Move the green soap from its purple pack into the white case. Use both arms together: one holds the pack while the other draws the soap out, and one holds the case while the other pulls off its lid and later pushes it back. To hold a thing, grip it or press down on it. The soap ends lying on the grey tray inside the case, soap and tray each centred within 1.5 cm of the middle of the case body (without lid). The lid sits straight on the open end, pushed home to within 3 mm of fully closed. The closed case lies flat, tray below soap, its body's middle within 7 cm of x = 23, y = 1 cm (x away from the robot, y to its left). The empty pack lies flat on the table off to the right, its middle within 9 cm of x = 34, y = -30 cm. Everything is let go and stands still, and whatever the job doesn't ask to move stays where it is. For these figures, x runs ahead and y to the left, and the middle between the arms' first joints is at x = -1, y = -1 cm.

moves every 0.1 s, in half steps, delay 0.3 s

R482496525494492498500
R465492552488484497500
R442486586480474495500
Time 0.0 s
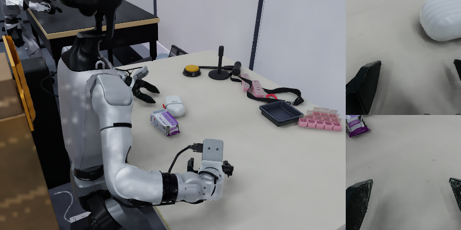C532 R525644417507536593600504491082e477616368 L486650518588545486486496401082e414620491

R429482603476470496500
R419482614474466496500
R418482616472466496500
R415488612470466496500
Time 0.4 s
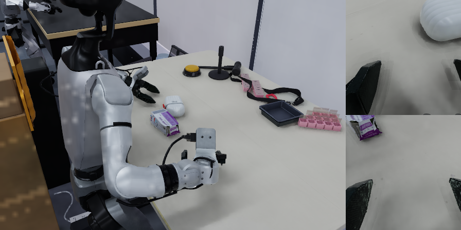C532 R519642427498542591600502501082e478615368 L486650518588545486486496401082e414620491

R413494606468468498500
R425502583472474500500
R438506560476480502500
R466512526482490501500
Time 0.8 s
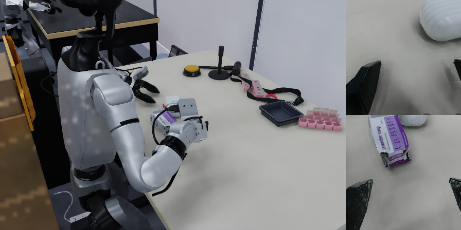C532 R505636451480556580597499525082e490616377 L486650518588545486486496401082e414620491

R485508509490496501500
R496506498
hold
R500496504
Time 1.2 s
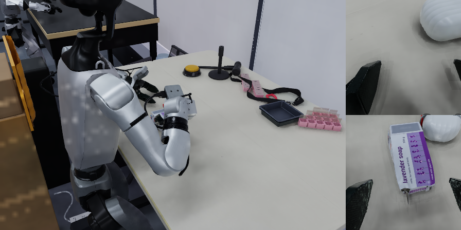C532 R498637458473565571594503533082e498617387 L486650518588545486486496401082e414620491

R500498504
R500498504
R500496504
R500496504
R500496504
R500496504
R500496504
R500496504
R507514514
R511532521
R512544525
R504546526
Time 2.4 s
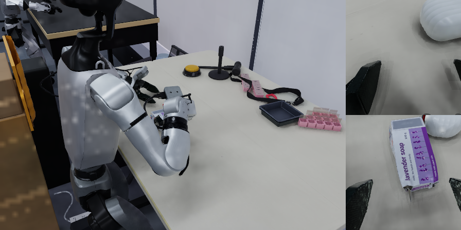C532 R497638458473565571594504533082e498617388 L486650518588545486486496401082e414620491

R496546524
R494546524
R493534516
R491520509
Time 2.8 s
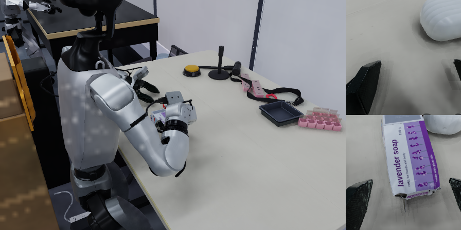C532 R498644462473565571594504533082e497619389 L486650518588545486486496401082e414620491

R492508503
R496502502
R498496504
R498496504
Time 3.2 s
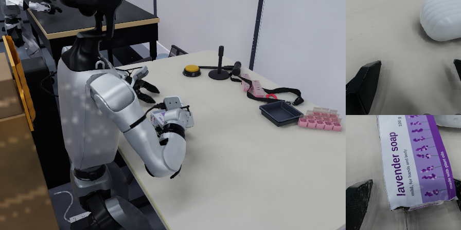C532 R497650464473565571595504532082e495621391 L486650518588545486486496401082e414620491

R498496504
R498496504
R498496504
R498498504
R498498504
hold
hold
R500498502
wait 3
R500498502502500500460
R500498502502500500460
R500498502500500500460
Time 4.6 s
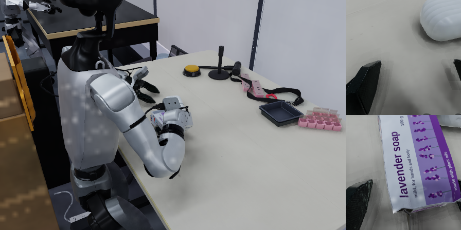C532 R496650464473565571594503533082e495621391 L486650518588545486486496401082e414620491

R500500500500500500460
R500500500500500500460
R500500500500500500460
R500484498 L503476492500504500500
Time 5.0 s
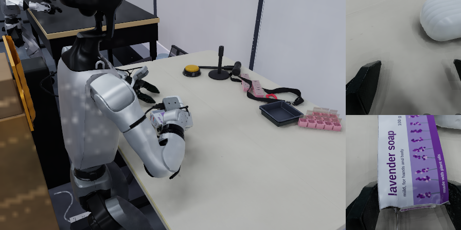C532 R496650464474565572594502533058e495621391 L486650518588545486486496401082e414620491

R500468494 L505452484500506500500
R505444486 L514424465500514498500
R509428481 L519410453500520496500
R531444454502494502490 L527432428498532496492
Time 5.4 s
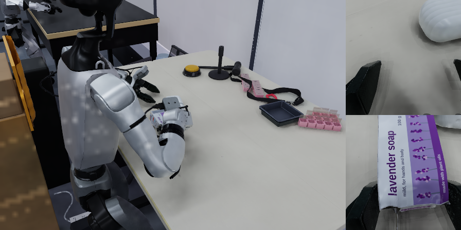C532 R497649464475566571595501532058e496620390 L486647517588545484484496401082e414619492

R553464430502492502490 L534458408498540494492
R572482415502490502490 L537482393496546494489
R577482419506490504490 L537492389498548496493
R581484416506490502490 L537496387498550498490
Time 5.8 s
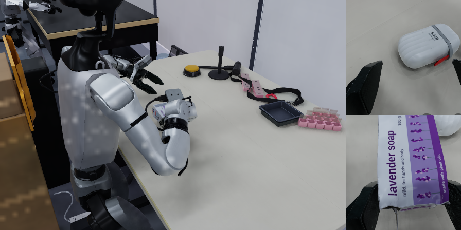C532 R502641456474567570594501534058e498615386 L491635506585543470468497405075e414616494

R584484414506492502490 L535500387498550498493
R569486427506494500490 L533502388498548498489
R556488442506496500490 L533502390498548498492
R534490468 L533500390498548498490
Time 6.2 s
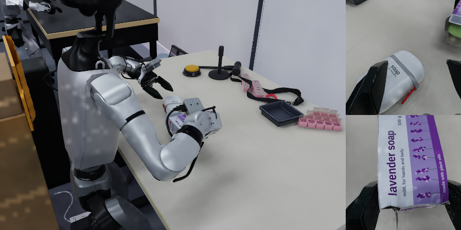C532 R515640441468566568592503540058e498609377 L498632487574539446442497419063e421617496

R521490485 L533502392498548498493
R510490495e508482495 L524506410500540500493
R508490497e508480493 L519506429500532500500
R506490500 L509506461502518502500
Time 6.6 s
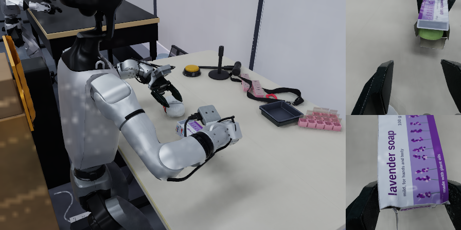C532 R520640434466565568591503542058e498607375 L504631471559537428423498436052e431619496

R504490504 L505504482500508500500
R508490501 L502502496
R508490499
R508490499 L502498496
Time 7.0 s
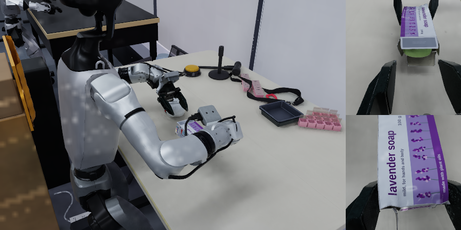C532 R520640433466566567590503543058e499605374 L507631460546536419414498450047e440619495

R508492499 L502498496
R508492499 L502498496
R508492499 L502498496
R506490500 L502498496
R506490500 L502498496
R506492502
R506492500
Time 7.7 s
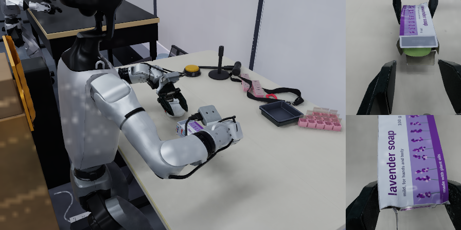C532 R521639433466565567590503543058e499605374 L507632460546536419414498450047e440619495

R506492500
R506492500
R506492500
R506492500
R506494500
R504496500
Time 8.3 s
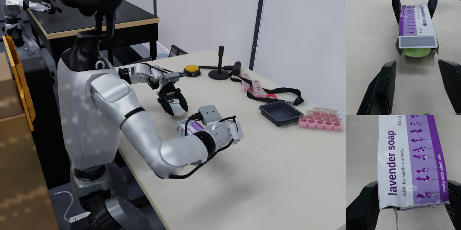C532 R521639433466565568590503543058e499605374 L507632459546536419413498450047e440620495

hold
hold
hold
L505514488502502502500
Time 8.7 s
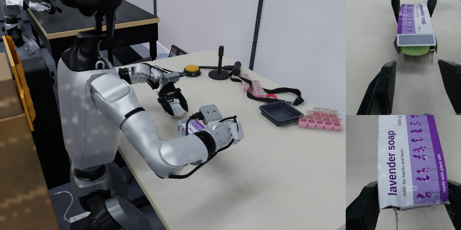C532 R521639433466565568591503542058e499604374 L507632459546536419413498450047e440620494

L512530475504502504500
L516538465506502504500
L516538469506502504500
L514530473506502504500
L511524479
L509514481502500502506
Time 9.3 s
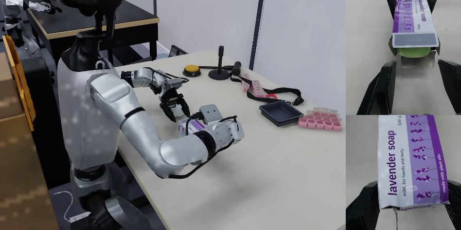C532 R521639433466565569591502542058e499604374 L509636454543539419412498452047e443621492

L509508483502500500506
L509502483
L509502485
L507502489
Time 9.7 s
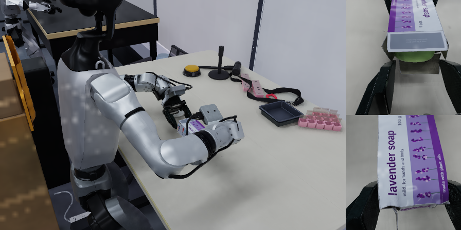C532 R521638433466565569591502542058e499604374 L511639451542540419412498453050e445622491

L507502489500498502505
L507502489500498502505
L505502490
L502500494
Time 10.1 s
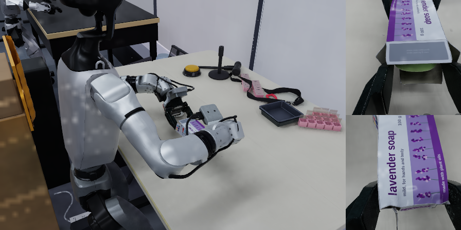C532 R521638433466565569591502542058e499604374 L512639448542541419412498453053e447622490

hold
hold
hold
hold
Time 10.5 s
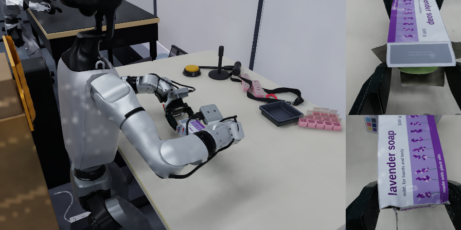C532 R521638433467565568591502542058e499604374 L513640448543542420412497452056e447622489

hold
L500500498500500500460
L500500498500500500460
L500500498500500500460
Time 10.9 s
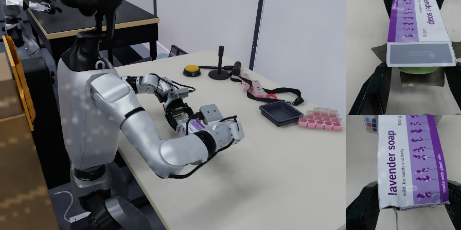C532 R521638433467565568591502542058e499604374 L513640448543542420412497452056e447622489

L500500500500500500460
L500500500500500500460
hold
R502500494 L497500508
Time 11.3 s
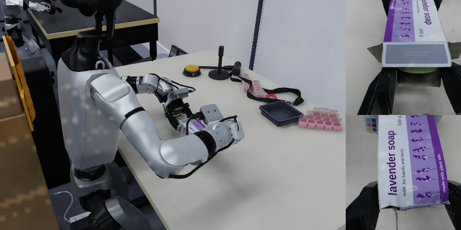C532 R522638433468565569591502541058e499604374 L513640447542542420412497452046e447622489

R505500488 L491500517
R513500477 L484498527
R518502467e503480492 L481498543
R524502462e503476490 L479498546
R520502463 L479496544
R518502469 L479494544
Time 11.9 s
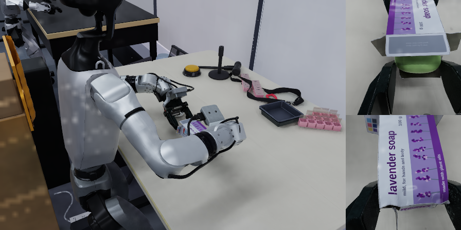C532 R523638431466564569590502543058e499603374 L511640451542542420412498452046e445622491

R520502465 L479494544
R518502469 L484492535
R518500473 L488494531
R513500483 L493494518
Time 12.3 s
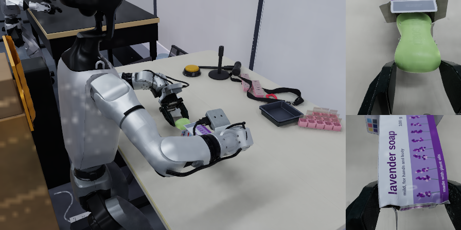C532 R525638426466564569590502543058e499601373 L507640457542542420412497452046e442621493

R509500489e504486498 L497496512
R506500494e504486498 L500496506
R504504494 L500498506
R502506496 L500498506
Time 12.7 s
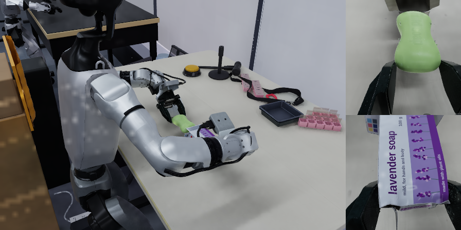C532 R527638423466564569590502543058e499601373 L505639461542542419412498453046e439620495

R506504496 L500498506
R506504496 L500496506
R504504494 L498496506
R504506494 L498496506
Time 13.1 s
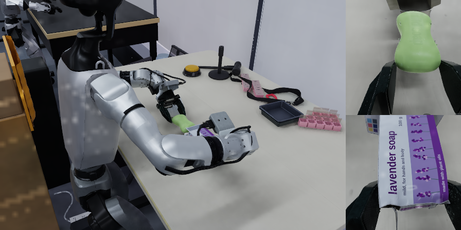C532 R527638422465564569590502544058e500600372 L505639461542542419412498453046e439620495

R504506494 L500496506
R504506494 L500498506
R504506494 L500498506
R504506494 L500498506
R519508491496518502490 L500496506
R537512489496532502490 L500496506
R557516484496550502490 L505504492
R571518481496562502490 L511512481498502502490
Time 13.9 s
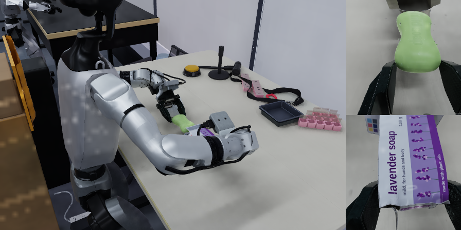C532 R527638423466564569591502543058e500600372 L505639461542542419412498453046e440620494

R577518479496566502490 L516524465500506504490
R581518477496568502490 L519532457500506506490
R581518477496568502490 L521534453500506506490
R579520477496568502490 L521536453503506508490
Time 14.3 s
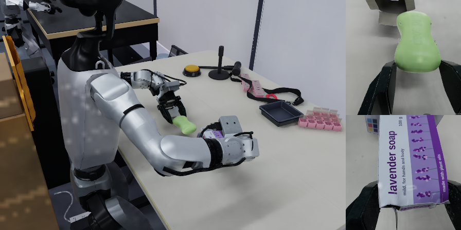C532 R535640421484564575598503518058e499600372 L506640458541541418411496454046e441621493

R578520475496568502490 L517536461502506506490
R578518475496568502490 L516538465502506506490
R558530468496554502490 L509534479
R536542462494540502490 L503532492
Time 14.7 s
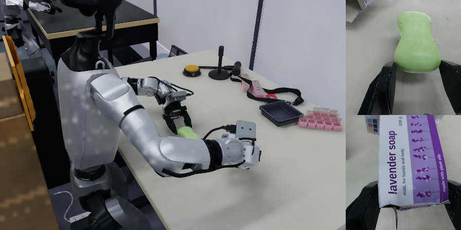C532 R550643419516565574597504475058e499602373 L510646449536542416410493458046e447622489

R516540463494522500490 L500522496
R506532470496512500490 L500518500
R503518478496506498524 L500510500500500500521
R503512484494504498524 L500506500502500500521
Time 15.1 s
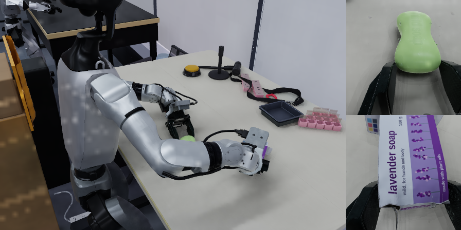C532 R556647416532565569588505454058e499604374 L512651446534543416409492459046e450623486

R503510484494502498521 L498506500502500502518
R503506488494502498500 L498504500
R503506488 L498504498
R501506488494502500500 L498504498
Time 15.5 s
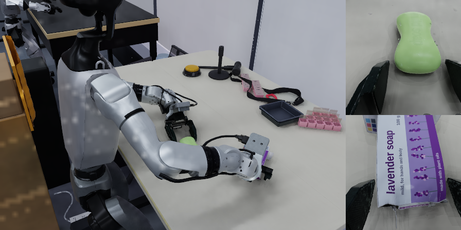C532 R556650414534565568587506451079e498605374 L512652447534543416409492459064e450623486

R501506488494502500500 L498504498
R501506488494502500500 L498504498
R503506488494502498500 L498504498
R501506488494502498500 L498504498
R503506488494502498500
R501506488494502498500
R503506488494502500500
R503504488
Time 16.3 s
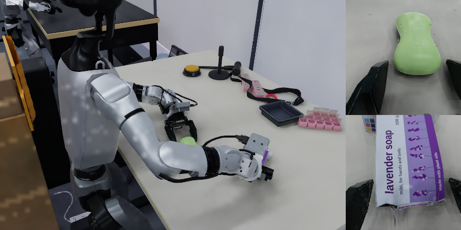C532 R556650414534565568587505451080e498605374 L512652446534543416409493459065e450623486

R503506488494502500500
R501508486494502498500
R503506486494502498500
R501506488494502498500
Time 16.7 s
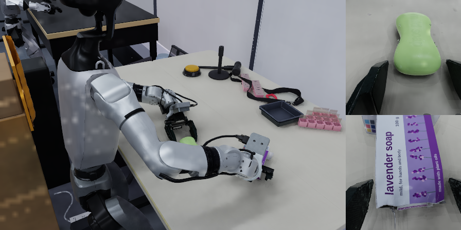C532 R557649414534565568587505451080e498605374 L512652446534543416409493459065e450623486

R503506488494502500500
R503506488494502500500
R503506488494504500500
R501508488494502500500
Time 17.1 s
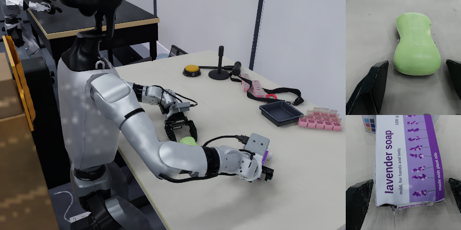C532 R556650414534565568587505451080e498605374 L512652446534543416409493459065e450623486

R501506488494502498500
R501506488494502498500
R501506488494502498500
R501506488494502498500
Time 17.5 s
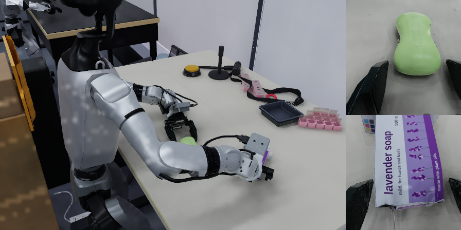C532 R557650414535565568587505451080e498605374 L512652446534543416409493459065e450623486

R501506488494502500500
R503506488494502500500
R503506488494502500500
R503506486494502498500
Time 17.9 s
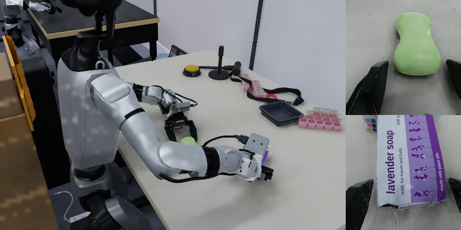C532 R556650414534565568587505451080e498605374 L512652446534543416409493459065e450623486

R501506488494502498500
R503506488494502498500
R503506488494502498500
R503506488494502500500
R503506488494502500500
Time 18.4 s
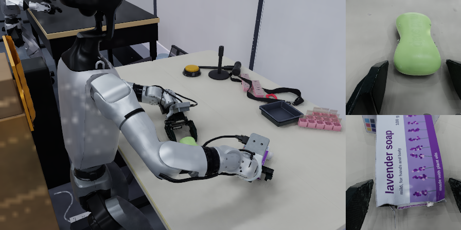C532 R556650414534565568587505451080e498605374 L512652446534543416409493459065e450623486

R499486482494504500500 L497488508
R496466476494502500500 L495478516
R474438502502490498500 L489458541508504501509
R456424531510478499500 L488442561516506501509
R432426563518462499500 L491426577526512498511
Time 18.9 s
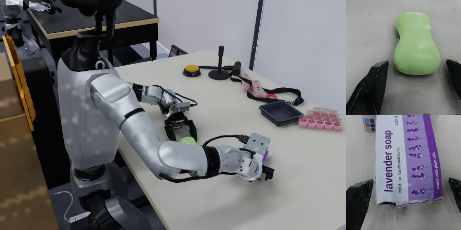C532 R556648413534566567587505451080e498604373 L511652447534544417409492459065e450622487

R421432581524454498500 L493422579530516498506
R411454584526450498500 L490434589534516500506
R409468580526448496500 L488444593534518500500
R407482576526448496500 L487460599538518501500
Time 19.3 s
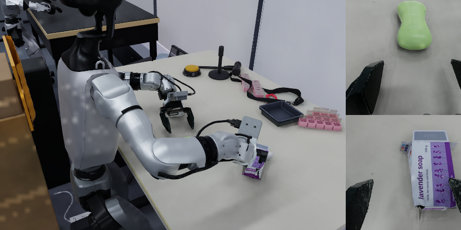C532 R546635422520558579595508469080e496600369 L508644460526558423407493463078e449616495

R403492575524448498500 L489470603540520501500e508428536
R405496575522448497500 L487478603542520503500e508430532
R405498575522448497500 L485480603540520503500
R403500573520448497500 L483482599538520503500
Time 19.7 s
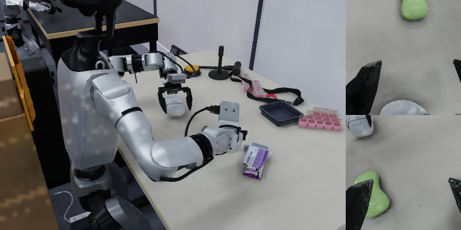C532 R532630435497544590599510498080e495602370 L505638475518573434405496470081e450607501

R400502571520448497500 L485480607542520503500
R418506558516456497500 L488480591536516502500
R435508544512466497500 L491484571528514500500
R467514520502482498500 L494488536514510499500
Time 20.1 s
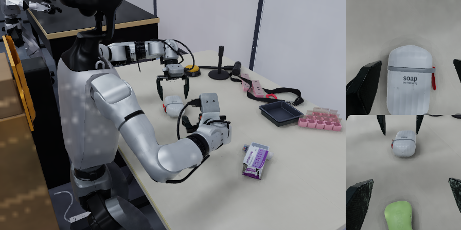C532 R514627451465527590594505535080e497609376 L501637495507589455402498481081e452596505

R484514507498492498500 L503486518506506496500
R498512498 L506484506502502494500
R500510500 L510482503499502492500
R500510500 L512480501499502492500
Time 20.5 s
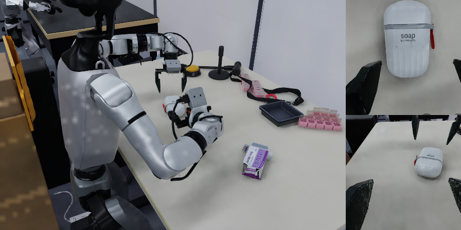C532 R506626457452521585588502548080e499613381 L499637504502594466401497486081e453591506

R500510500 L512482501499502492500
R498510500 L512482499499502492500
R498508500 L512482499499502492500
R500506500 L512482499499502492500
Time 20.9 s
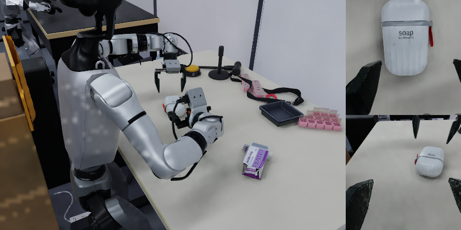C532 R506626457452521585587502549080e499613382 L499637505501594466401496486081e453591506

R500506500 L512480499499502492500
R500506498 L512482499499502492500
R500506500 L510484499499502492500
R500506500 L510484501500502494500
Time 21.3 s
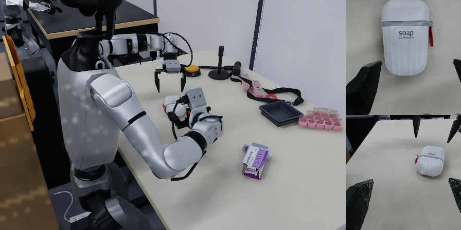C532 R506627457452522585587502549080e499613382 L499637504501594466401496486081e453591506

R500506500 L510484501500502494500
R500506500 L508486501500502494500
R500506500 L506490500
R500506500 L506488500
